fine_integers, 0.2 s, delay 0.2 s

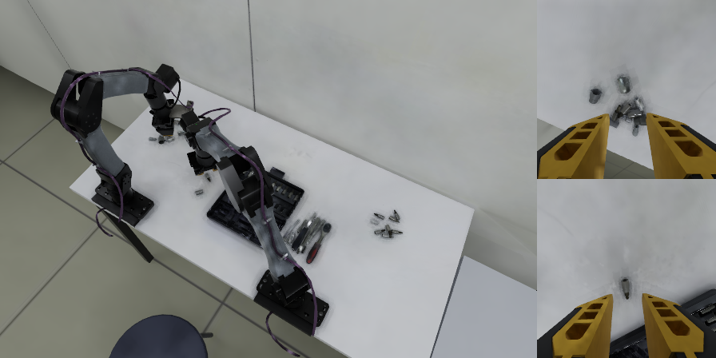R 211 128 46, 6 16 -99, 79 -62 -5, 32. L 285 336 61, 12 1 -99, -84 -53 -10, 41. Camera -239 -376 1035, 45 27 -85, 51 -86 0
21083,12782,4567,-27150,-13166,-1882,3152,28480,33596,6070,-26891,14878,-1484,4053

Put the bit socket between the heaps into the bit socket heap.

21122,13072,4565,-27079,-13451,-2148,3152,28766,33326,5156,-26864,14848,-1666,4074
